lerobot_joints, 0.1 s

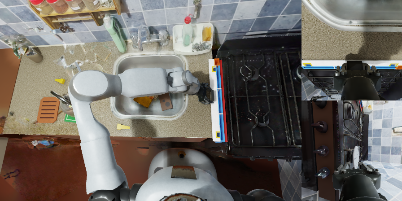R joints -155 50 78 91 -40 33 36, 180 -639 434, 96 0 -29, 29 0 96, 30. L joints 143 73 -81 -95 92 -18 -16, 425 -152 420, 0 -57 -82, 100 0 0, 56. Camera 148 7 1363, 26 16 -95, 3 -99 -16
{"right_j1.pos": -154.7, "right_j2.pos": 49.8, "right_j3.pos": 77.7, "right_j4.pos": 91.2, "right_j5.pos": -40.2, "right_j6.pos": 33.4, "right_j7.pos": 36.3, "right_grip.pos": 29, "left_j1.pos": 143.1, "left_j2.pos": 72.9, "left_j3.pos": -81.3, "left_j4.pos": -95.0, "left_j5.pos": 91.6, "left_j6.pos": -18.5, "left_j7.pos": -15.6, "left_grip.pos": 55}

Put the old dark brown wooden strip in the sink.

{"right_j1.pos": -154.7, "right_j2.pos": 49.8, "right_j3.pos": 77.7, "right_j4.pos": 91.2, "right_j5.pos": -40.2, "right_j6.pos": 33.4, "right_j7.pos": 36.3, "right_grip.pos": 28, "left_j1.pos": 143.2, "left_j2.pos": 73.1, "left_j3.pos": -81.5, "left_j4.pos": -94.7, "left_j5.pos": 91.6, "left_j6.pos": -18.5, "left_j7.pos": -15.5, "left_grip.pos": 14}
